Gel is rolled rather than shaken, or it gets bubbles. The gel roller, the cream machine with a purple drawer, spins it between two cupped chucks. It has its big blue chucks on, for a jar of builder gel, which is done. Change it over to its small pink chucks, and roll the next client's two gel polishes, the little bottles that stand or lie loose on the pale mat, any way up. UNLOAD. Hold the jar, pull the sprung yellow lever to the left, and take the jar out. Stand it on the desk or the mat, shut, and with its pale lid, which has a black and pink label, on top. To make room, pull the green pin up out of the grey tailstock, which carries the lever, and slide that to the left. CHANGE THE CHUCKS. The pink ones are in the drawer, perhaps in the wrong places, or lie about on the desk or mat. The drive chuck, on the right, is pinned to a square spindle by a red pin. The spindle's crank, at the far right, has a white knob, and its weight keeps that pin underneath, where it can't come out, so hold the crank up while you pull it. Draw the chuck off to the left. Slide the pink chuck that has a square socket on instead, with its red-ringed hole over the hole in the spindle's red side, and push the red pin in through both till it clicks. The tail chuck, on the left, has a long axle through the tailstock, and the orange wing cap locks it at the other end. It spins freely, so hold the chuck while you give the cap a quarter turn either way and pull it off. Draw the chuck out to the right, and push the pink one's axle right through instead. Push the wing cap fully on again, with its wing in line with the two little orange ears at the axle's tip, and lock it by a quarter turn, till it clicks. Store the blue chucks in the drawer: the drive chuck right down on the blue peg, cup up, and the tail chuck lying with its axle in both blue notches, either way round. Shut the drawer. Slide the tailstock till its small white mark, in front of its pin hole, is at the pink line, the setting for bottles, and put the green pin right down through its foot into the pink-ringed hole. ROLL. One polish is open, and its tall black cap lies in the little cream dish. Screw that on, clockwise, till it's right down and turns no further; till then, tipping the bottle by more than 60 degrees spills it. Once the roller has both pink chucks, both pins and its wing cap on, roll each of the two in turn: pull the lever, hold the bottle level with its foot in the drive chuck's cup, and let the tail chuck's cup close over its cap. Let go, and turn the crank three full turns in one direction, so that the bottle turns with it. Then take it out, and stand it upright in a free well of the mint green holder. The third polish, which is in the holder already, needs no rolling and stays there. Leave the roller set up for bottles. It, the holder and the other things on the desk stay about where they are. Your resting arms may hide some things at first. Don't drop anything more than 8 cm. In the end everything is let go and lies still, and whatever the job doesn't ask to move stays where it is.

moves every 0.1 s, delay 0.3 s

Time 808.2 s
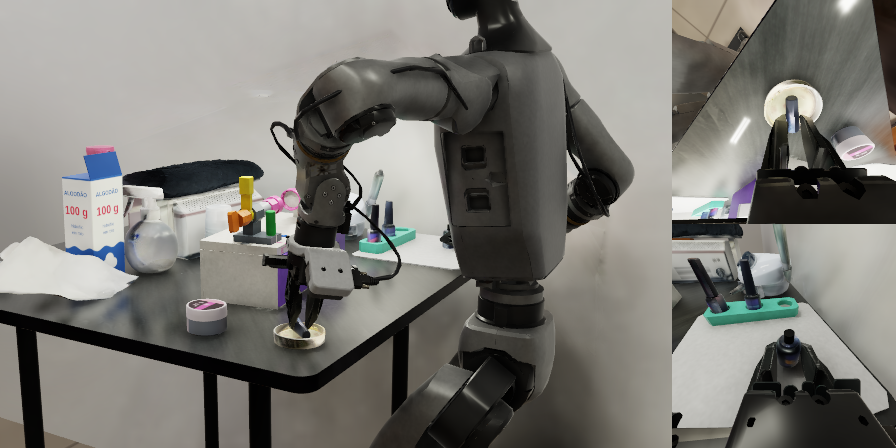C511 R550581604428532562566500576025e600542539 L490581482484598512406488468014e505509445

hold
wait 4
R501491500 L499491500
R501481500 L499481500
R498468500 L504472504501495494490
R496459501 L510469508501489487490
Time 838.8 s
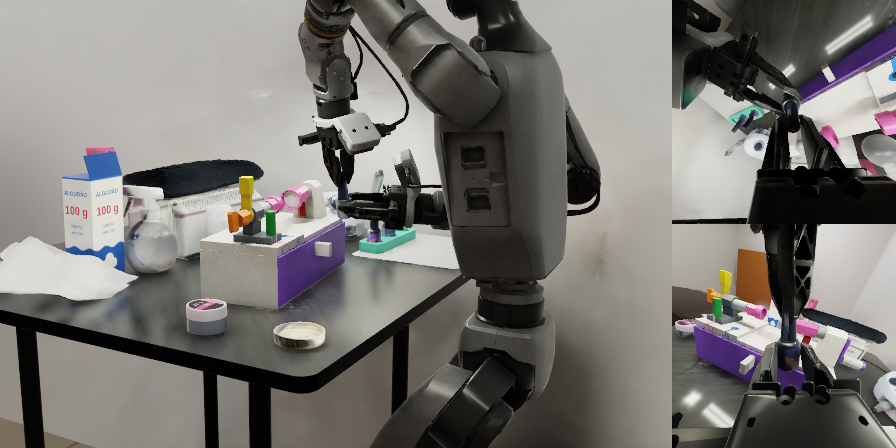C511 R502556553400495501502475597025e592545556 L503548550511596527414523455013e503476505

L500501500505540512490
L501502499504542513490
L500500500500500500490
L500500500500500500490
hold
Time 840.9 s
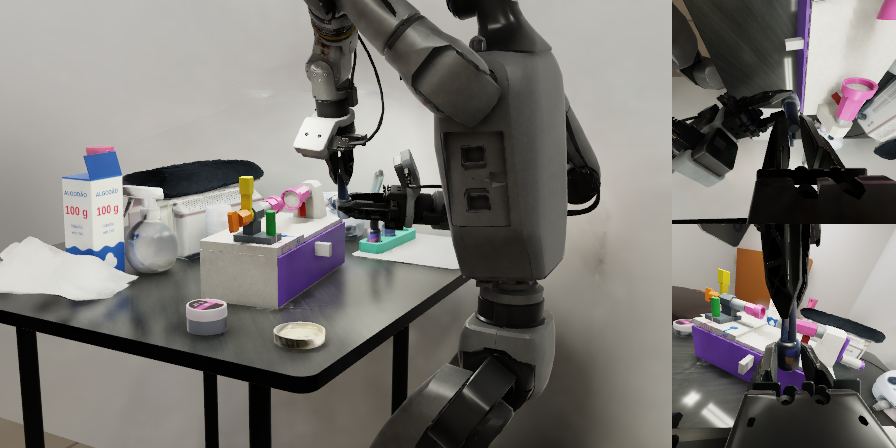C511 R502556553400495502503475597025e592545556 L502548551511595527410498544013e501477502

L500500500500500500513e503497501
hold
hold
hold
hold
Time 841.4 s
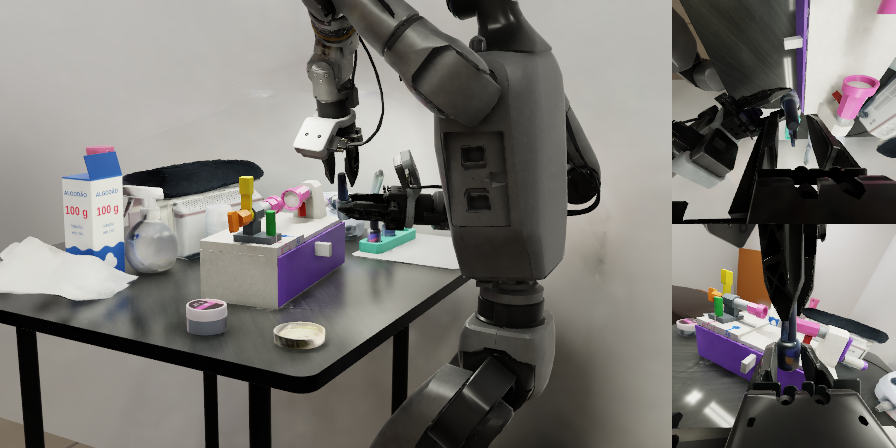C511 R502556552400496501502475597025e592545556 L502548551511595528411497546029e501477502

L499488495
L497476492499499500500
L495475484496488496500
L495482479492478492500
L495491475489468487507
L494496475488464486507
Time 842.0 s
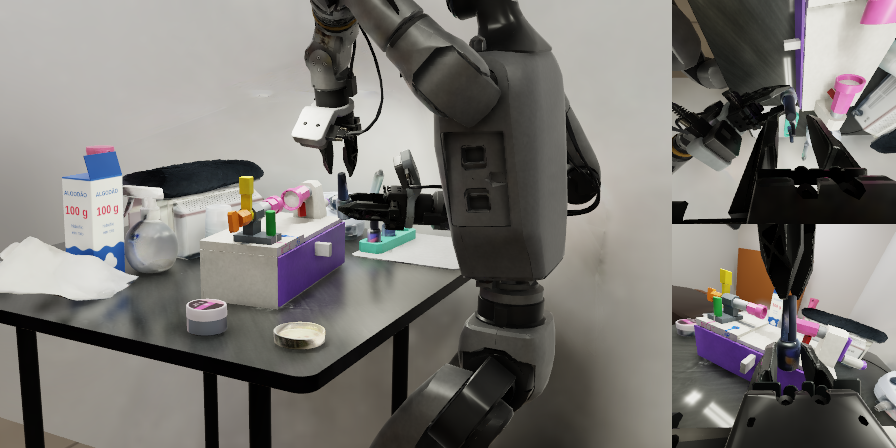C511 R502556553400496501502475597025e592545556 L501541548511596526408500538029e502474499

L492498474488460485500
L492498474489459485500
R491494494502490496490 L491498474490458484500
R481489487505481491490 L492498475491458484500e491504483
R473485483510474484490 L491498476493457484500e489504479
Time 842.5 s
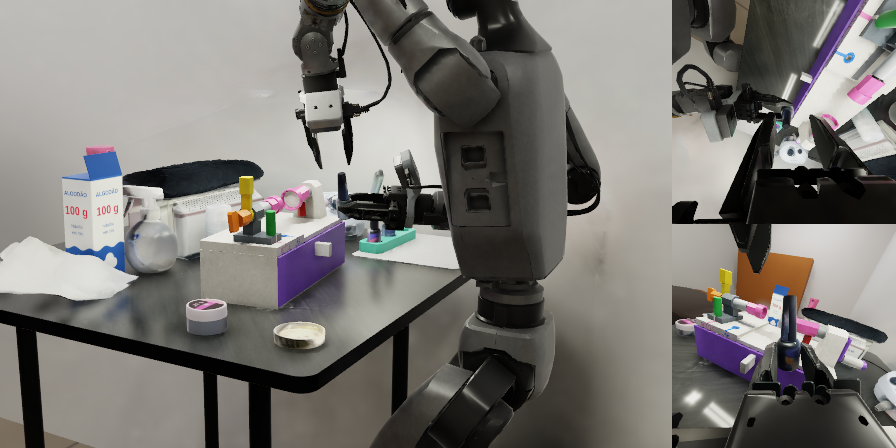C511 R501556552400496499500474597025e589545559 L499539536520596519405524482035e502472494

R471485482514472480490 L493498476494458483500
R474489486520474477490 L492500477494458483500
R478492489524477477490 L490500477495458482500
R483497495529483475490 L490499480498458481500
R488501499531488474490 L490499482499458481500
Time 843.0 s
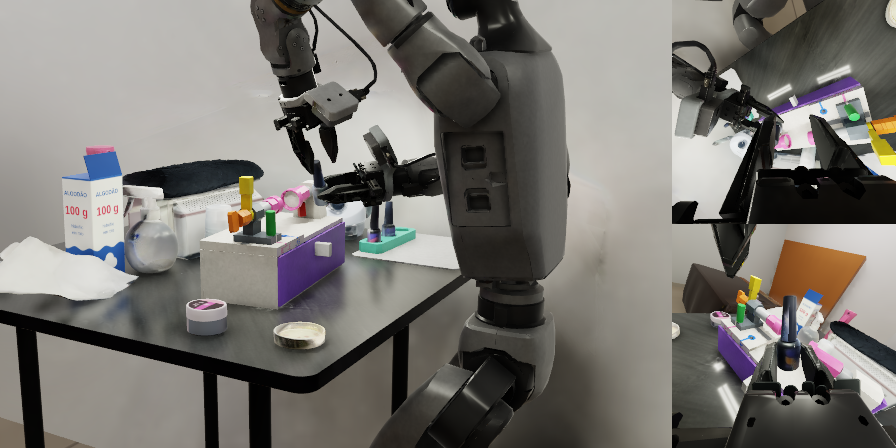C511 R490548545408518464460460582025e578541571 L495539526528593524437537432035e500474485

R494506504532494472490 L490499484500459481500
R497508510533498472490 L489500485501460480500
R500510514533502471490 L487501487502462479500
R502510517533506471490 L485501488503463478500
R503510519526509476490 L483501491505464475500
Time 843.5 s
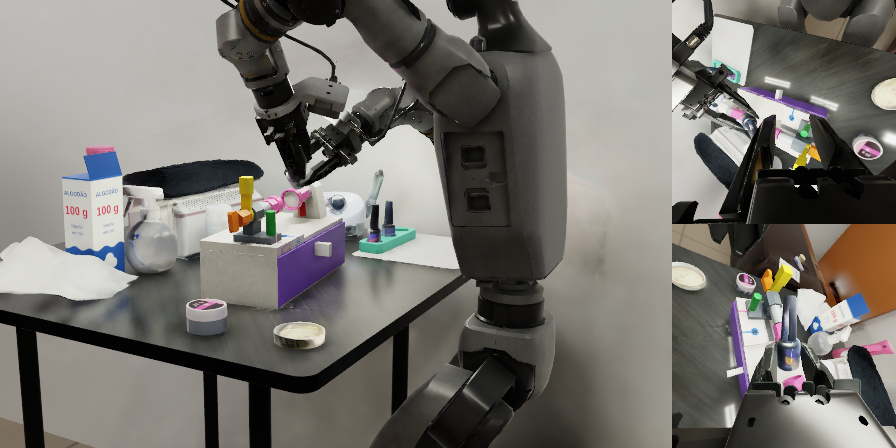C511 R484545541432565466428447544025e551526581 L489538516530584546504547412035e498482466

R503508519520509481490 L481501493507465474500
R501504515510508489490 L477500497508467471500
R497498509504505496490 L474499500509470469500
R496496506500504500490 L470498506509476464500e482519513
R494493504500503502490 L467496511511481462500e476525521
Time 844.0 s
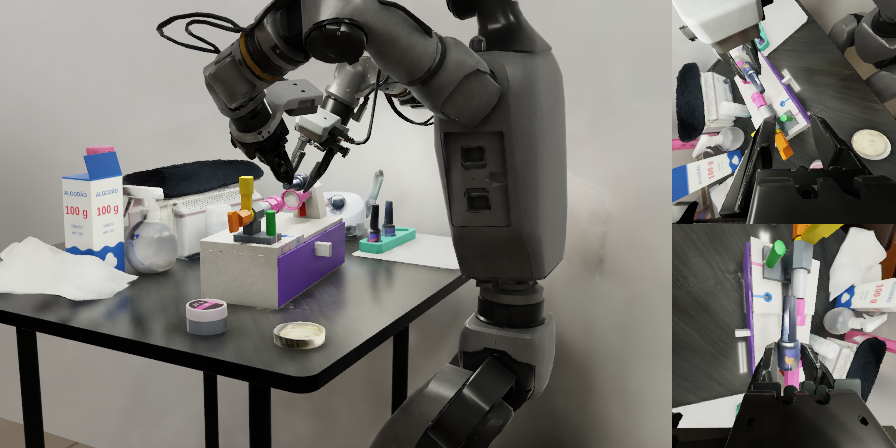C511 R486549545457590497413460527025e533509577 L482540511526568569566540436035e499491456

R494492503500502503490 L469489517511488470500
R494492503500502503490 L473483518510493479500
R495493502500502503490 L484487510506496488500
R496494502 L491491505504497495500
R497496502 L497494502
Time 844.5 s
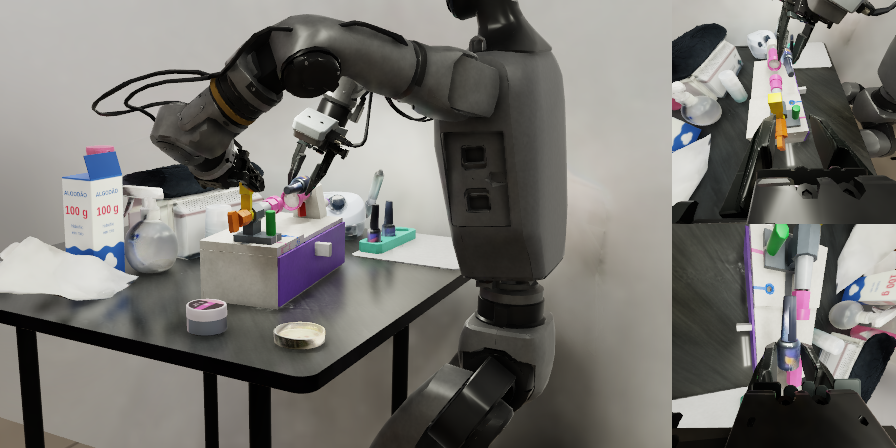C511 R486549546459591499412461528025e532508576 L471542514536546581591502458035e492499461

R498497501 L499497502
R498498500 L500497502
L500497502
L500498502
L500498501
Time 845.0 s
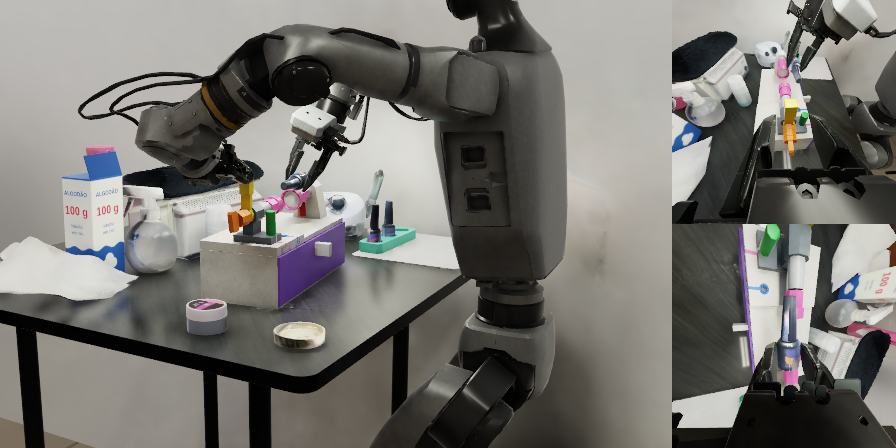C511 R485548547457590499414459530025e532508576 L469540514536542583592499461035e490501464

hold
hold
hold
hold
hold
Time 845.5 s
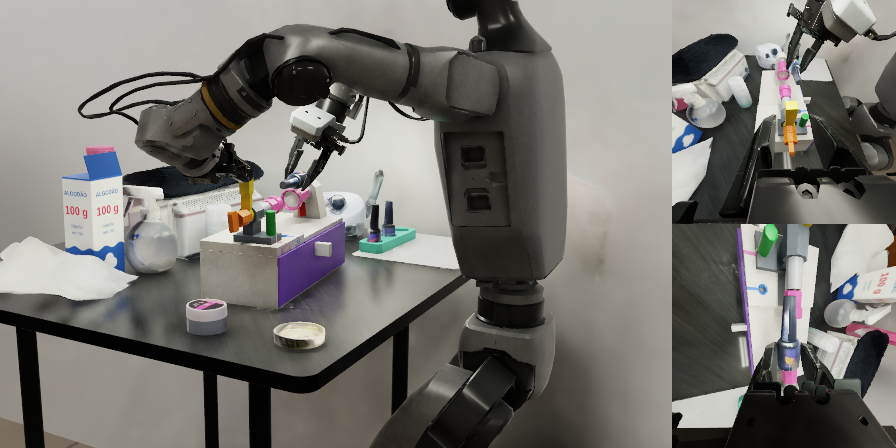C511 R485548546457590500414459530025e532507576 L469540515536541584592499461035e490501464

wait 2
R499500502 L501502504
R497500504501501499490 L503505508499500501500
R496500505 L506508512498499502500
R497502505501502499490 L508511513497499503500
R500503503 L507511510497499502500e501502497
R501503502 L505510508497500502500e501504496
R501503501 L503505505
R501503501 L502502502
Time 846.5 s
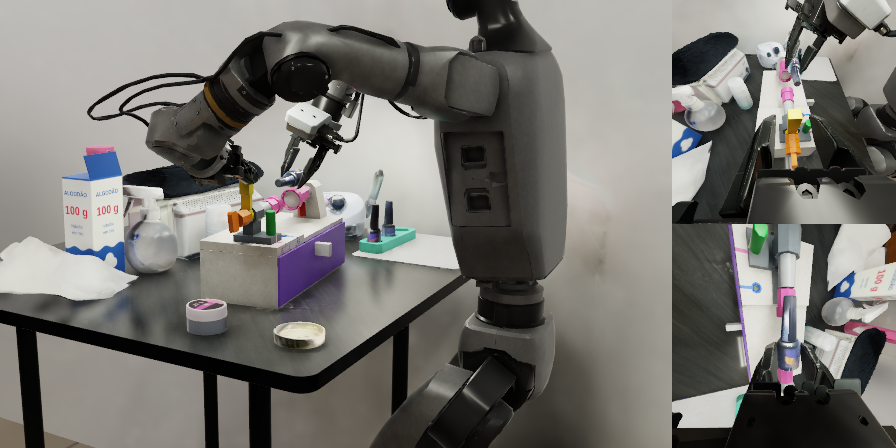C511 R483547548456590501415458531025e532507576 L471542519534544584593501462035e490500465

R501503501 L502502500
R501502501 L501502499
L501502499500500500472
L501502499500500500472
L501502499500500500485
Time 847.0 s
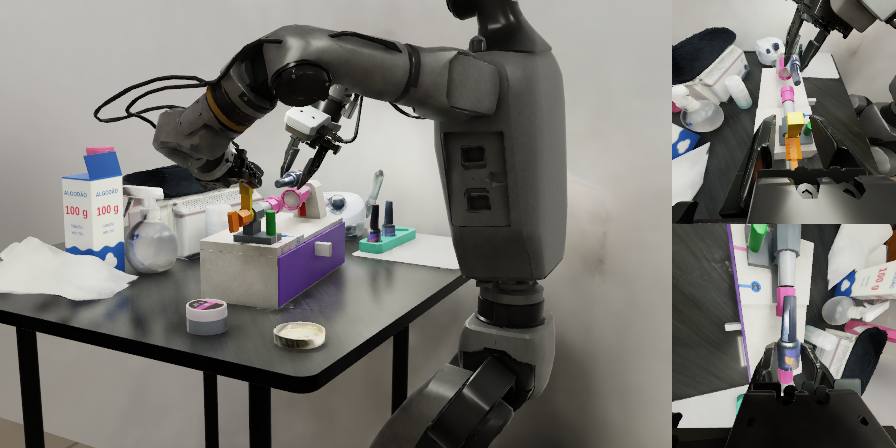C511 R484548548457590501414459531025e532507576 L471543521533545583592502462035e490501464

L499501500500499500492
L499501500500499500492
L500501500500499500492
L499502496
L497503492
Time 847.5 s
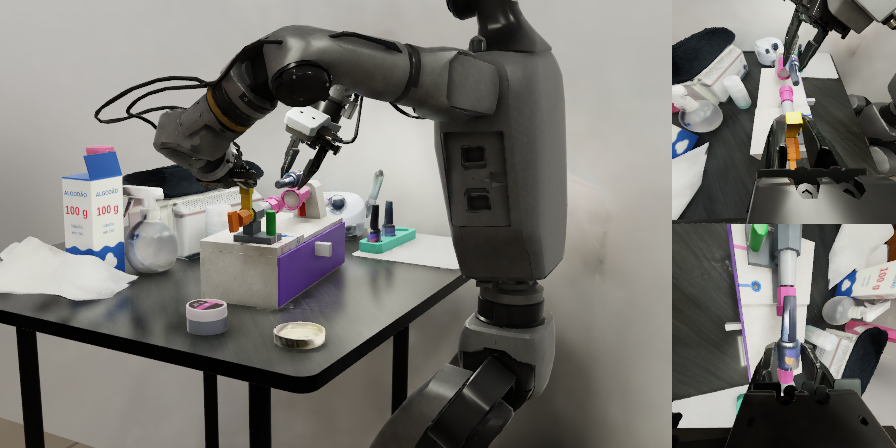C511 R484548548457590501414459531025e532507576 L472543521534545583592501462016e490501464

L496504488
L494505483
L493505481
L493506480
L494507482
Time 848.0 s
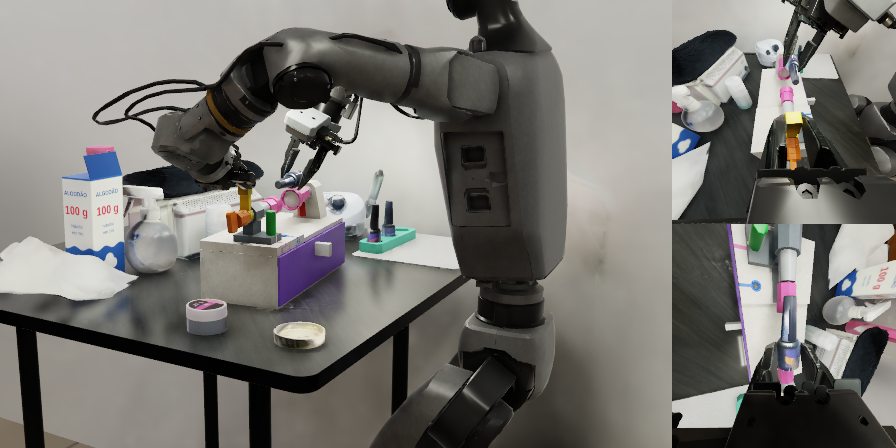C511 R484548548457590501414459531025e532507576 L471543519534543584592503462016e491502463

L495507484497499499490
L496507488497499499490
L497507491496498499490
L498507493496498499490
L498507493496498499490
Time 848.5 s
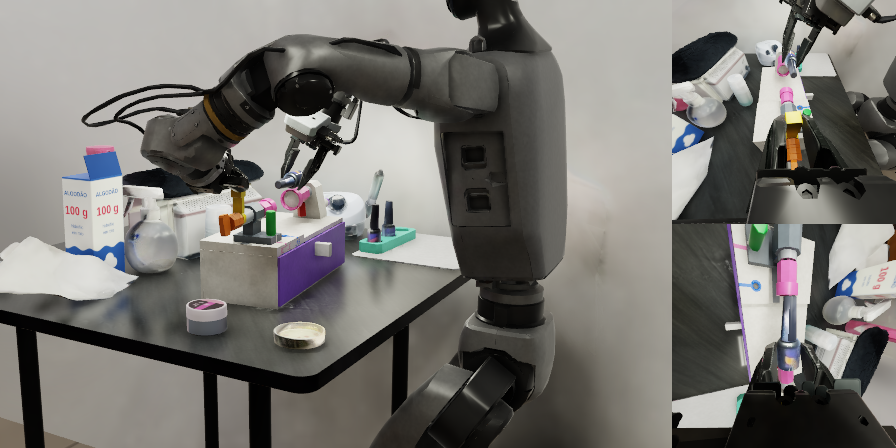C511 R484548548457590501414459531025e532507576 L469543514534542584592504461016e491504463

L498507492496498499490
L498507492496498499490
L498507492496498499490
L498507492496498499490
R498505500 L498507492496498499490
R496511501 L498507492496498499490
R493517503 L498507492496498499490
R491519503 L498507492496498499490
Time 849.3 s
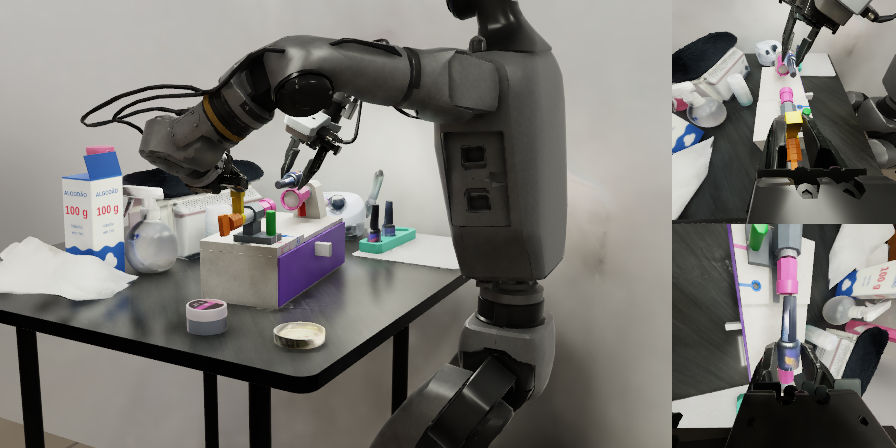C511 R484549548458591501414460531025e532508576 L469543515534542584592504460016e491504463

R491516503 L498507492496498499490
R492511501 L498507492496498499490
R495505501 L498507492496498499490
R498502500 L498507492496498499490
R500499502 L498507492496498499490
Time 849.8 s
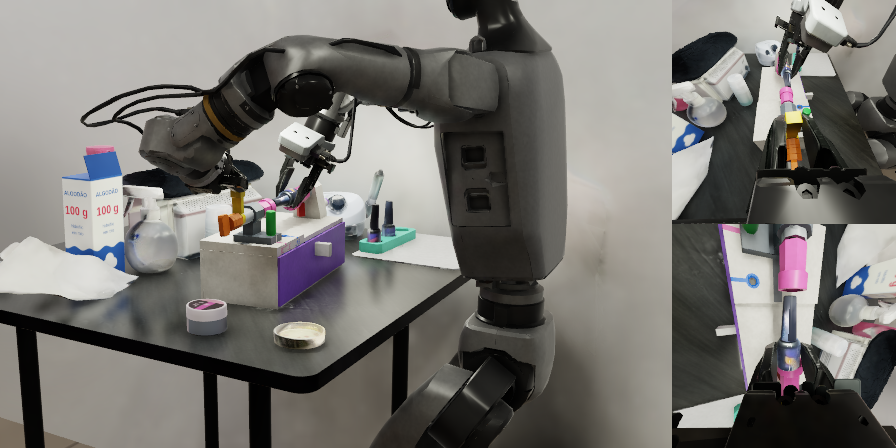C511 R481556549458591501414460532025e532512576 L469543515534542584592504460016e491504463

R501499505 L498507492496498499490
R501499506 L498507492496498499490
R501499503 L498507492496498499490
L498507492496498499490
L498507492496498499490
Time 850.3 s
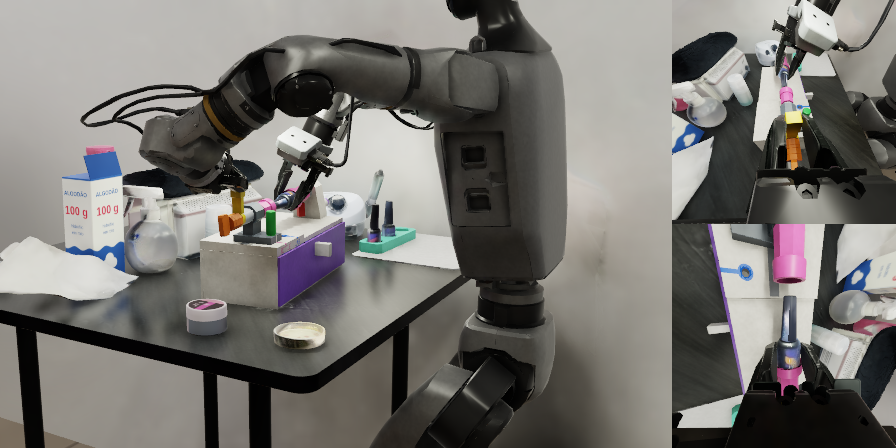C511 R481556551458591502415459532025e533512576 L469543515534542584592504460016e491504463

L498507492496498499490
L498507492496498499490
L498507492496498499490
L498507492496498499490
L498507492496498499490
L498507492496498499490
L500506497496498499490
L501505502496498499490
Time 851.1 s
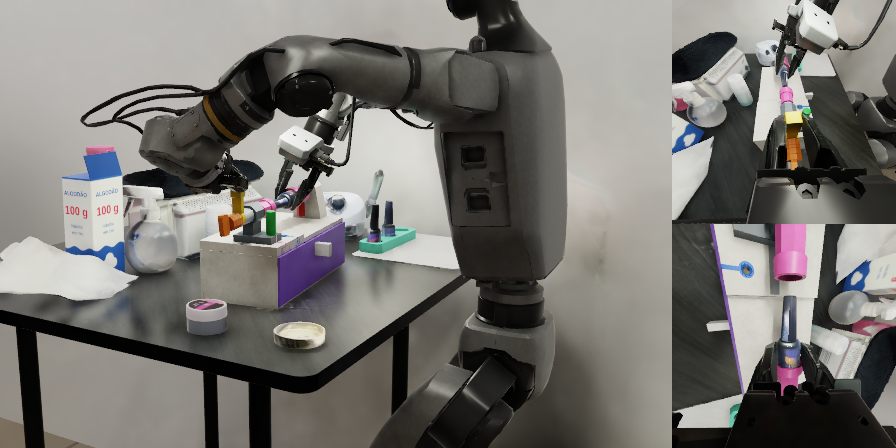C511 R481556551457590501414459531025e533512577 L469543515534542584592504460016e491504463

L503504507496498499490
L503502510496497499490
L503502509496498499490
L502502506497498499490
L500502501498498499490
L499501499
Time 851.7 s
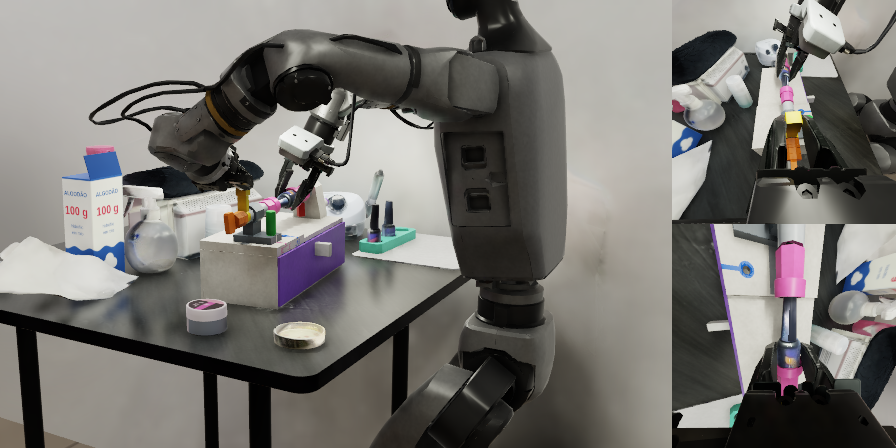C511 R481556551457590501414459531025e533512577 L471543520533544583592503462016e491502463

L499501499
L499502499
L499501499498500499514
L499501499498500499514
L500501499499500499510
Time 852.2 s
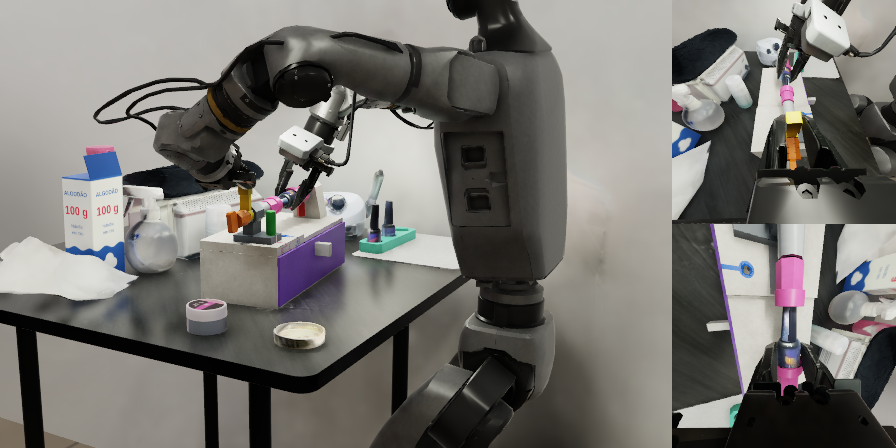C511 R481556551457590501414459531025e533512577 L471543520533545583593502463016e491501463

L501498501
L501497501
L501498501
L500498501
hold
hold
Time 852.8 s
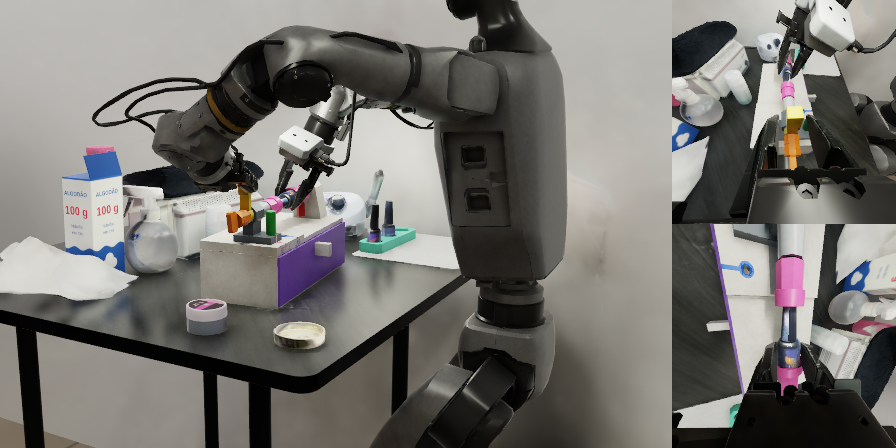C511 R481556551457590501414459531025e533512577 L471544519532546583593501463029e491501463

hold
hold
R500500500500500500516
R500500500500500500516
R500500500500499500513
R500500498
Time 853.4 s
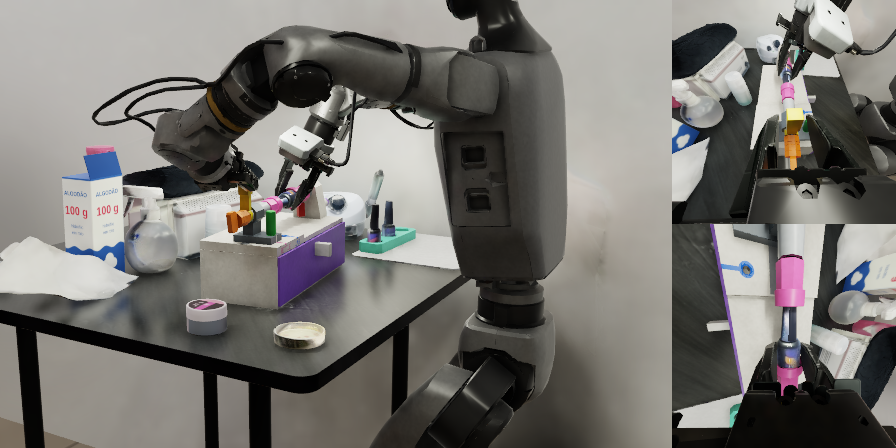C511 R481556552457590501414459531027e533512577 L471544519532546583593501463029e491501463

R500501497
R501501498
hold
R505490498
R510479496
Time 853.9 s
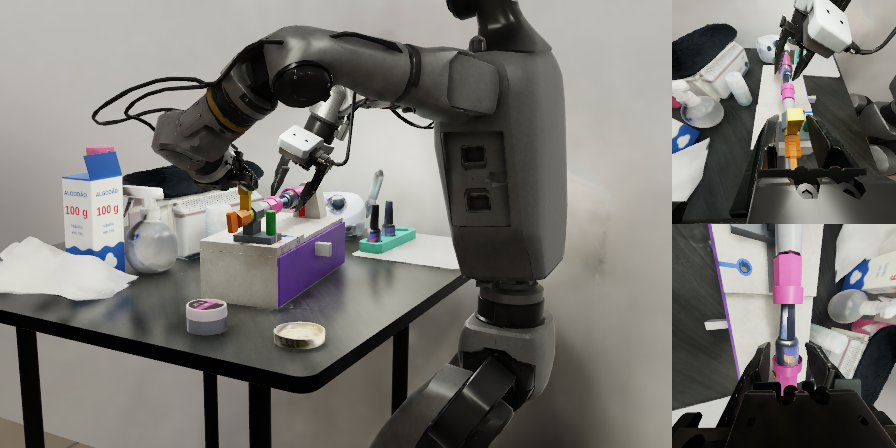C511 R481556552457590501414459531040e536510579 L471544519532546583593501463029e491501463

R519474515498499501493
R526477534497497502493
R529487551496495503500
R527496549495491504500
R523508549494491508500
R518516547494491511500
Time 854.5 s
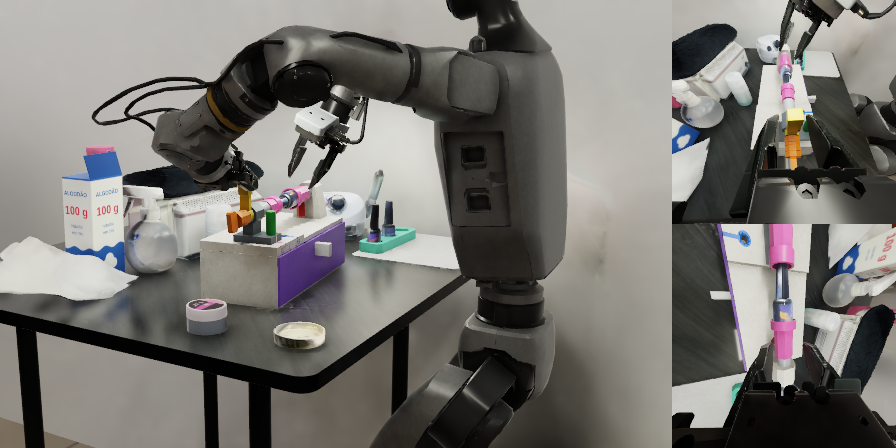C511 R489548565455589501416457533034e546507585 L471544519532546583593501463029e491501463

R508520533495494513500
R499519518497496513500
R496510507499498508500
R497502505500500504500
R499499502
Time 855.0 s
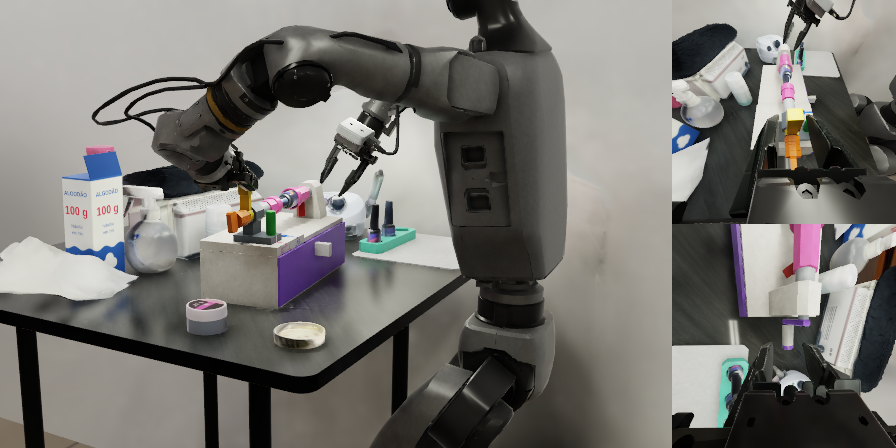C511 R498557584445583490419450529034e568508590 L471544519532546583593501463029e491501463

hold
hold
hold
hold
hold
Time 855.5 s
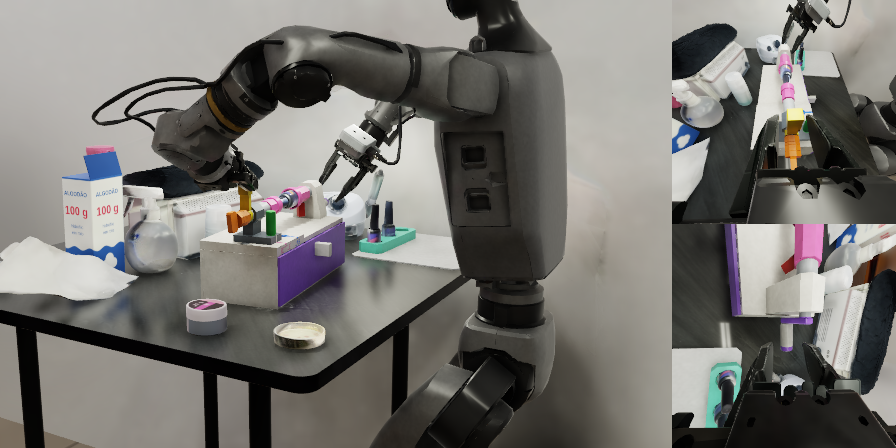C511 R497558585442581490420447529034e568510590 L471544519532546583593501463029e491501463

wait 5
R495507500
R491514499
R488519499
R489521500
R493514501
R497506501
hold
R499500498
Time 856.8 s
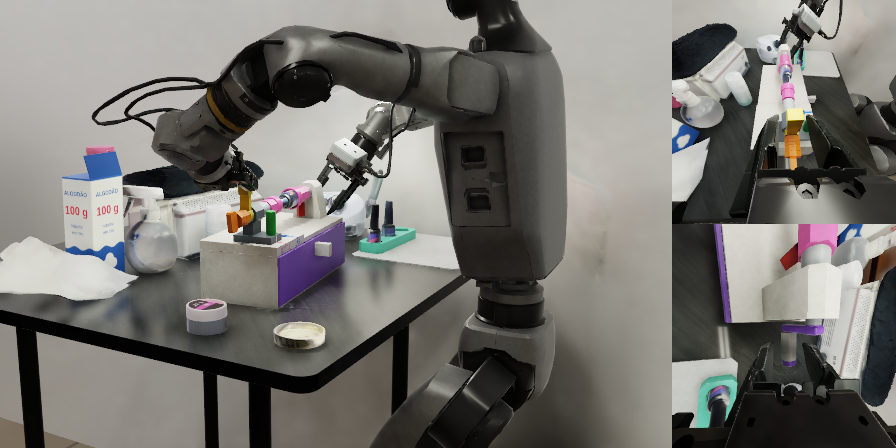C511 R493565584442581489421447531034e565514590 L471544519532546583593501463029e491501463

R499500498501499499495
R499500498501499499495
R499501498501499499495
R500501498500499499495
R500500499500500500495
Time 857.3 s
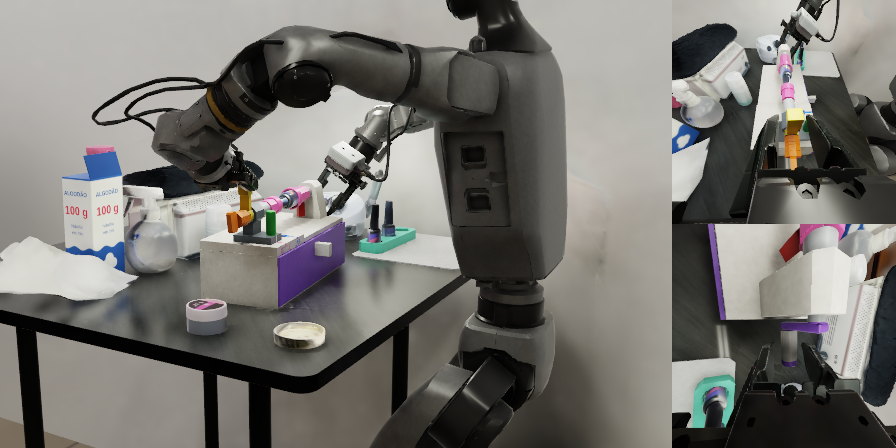C511 R492565585442581491421447531029e565514589 L471544519532546583593501463029e491501463

R500499500500500500495
R500500500500500500495
R500500501500500500495
R500500501500500500495
R500500501500500500495
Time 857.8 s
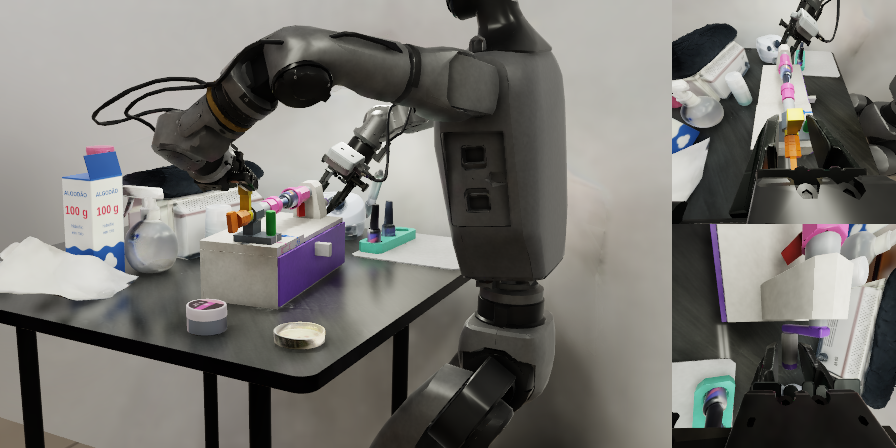C511 R493565584443581490420448530020e564514589 L471544519532546583593501463029e491501463

R500500501500500500495
R500500500500500500495
R500500500500500500495
R500500500500500500495
R500500500500500500508
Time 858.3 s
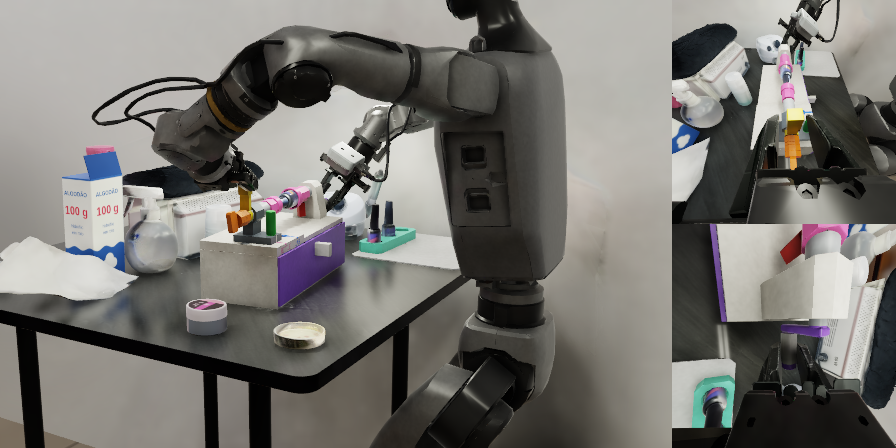C511 R493565584443581490420448530016e564514589 L471544519532546583593501463029e491501463

hold
hold
hold
R506498498
R512497496
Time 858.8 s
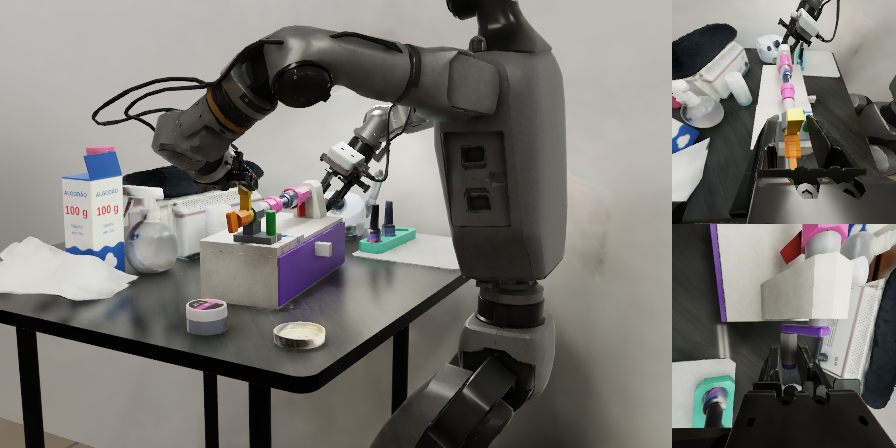C511 R493565584443581490420448530016e565514589 L471544519532546583593501463029e491501463

R517487494
R519478493
R509469496
R499466500
R485471506
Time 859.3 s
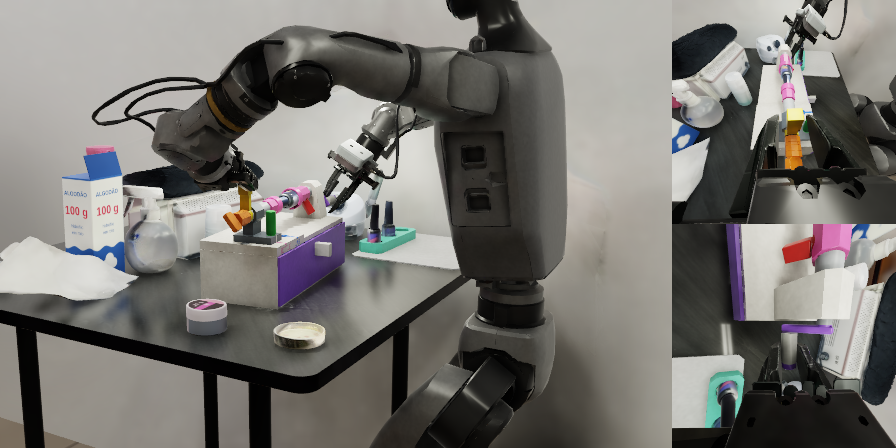C511 R498562582443582489420448528016e567511590 L471544519532546583593501463029e491501463

R475475510
R469491512
R471506512
R478520510
R485529508
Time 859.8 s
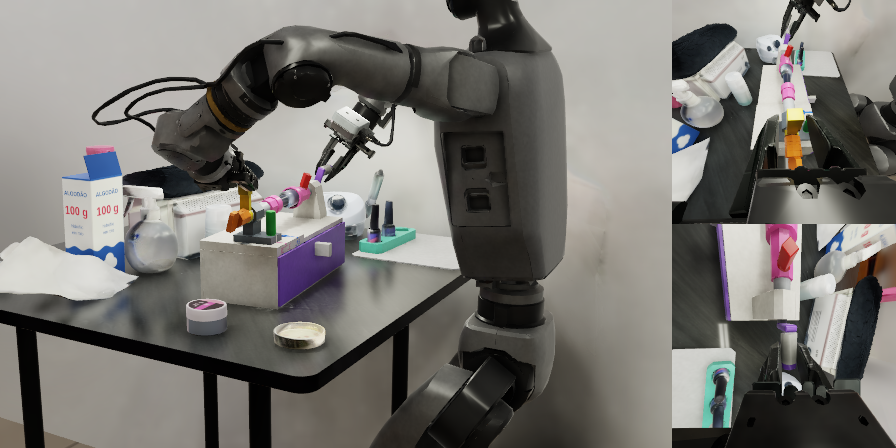C511 R491550585443581490420447530016e565509590 L471544519532546583593501463029e491501463

R499532502
R510534497
R522524492
R531517488
R530496489
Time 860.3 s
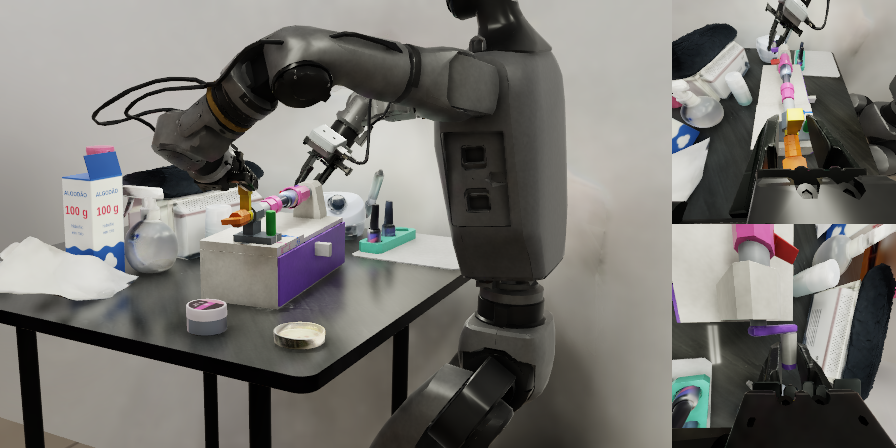C511 R485560587440580491422445530016e560514589 L471544519532546583593501463029e491501463

R526484489
R516473493
R507466497
R492468503e498495501
R481469507e487502501
